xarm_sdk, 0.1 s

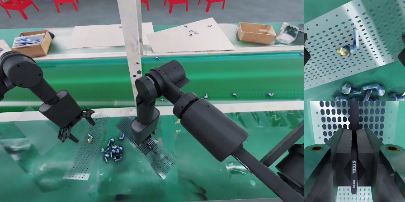R 525 -10 31, 4 5 -100, 72 -70 -1, 4. L 558 239 39, -10 -16 -98, 84 -55 0, 76. Base. Camera 308 -44 613, 58 1 -81, 1 -100 -1
right.set_servo_cartesian([525.0, -9.9, 30.9, -179.4, -3.5, 45.7])
right.set_gripper_position(44)
left.set_servo_cartesian([558.1, 239.3, 38.6, 179.8, 11.1, 56.7])
left.set_gripper_position(832)
base.move(0.0, 0.0, 0.0)

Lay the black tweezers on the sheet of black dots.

right.set_servo_cartesian([525.1, -10.0, 28.6, -179.4, -3.6, 45.7])
right.set_gripper_position(0)
left.set_servo_cartesian([558.4, 239.3, 38.5, 179.8, 11.2, 56.7])
left.set_gripper_position(850)
